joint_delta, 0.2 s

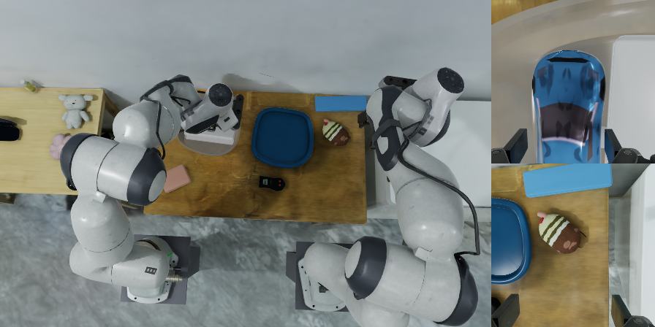R joints -17 -12 -1 -137 9 122 -22, 438 -413 253, 0 14 -99, -3 -99 -14, 88. L joints -8 26 -12 -127 39 152 40, 531 120 37, 15 16 -98, -99 9 -14, 76. Camera 69 -19 1358, 21 0 -98, 4 -100 0

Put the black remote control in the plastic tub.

R500500500500500500500501 L502492499494498498503500
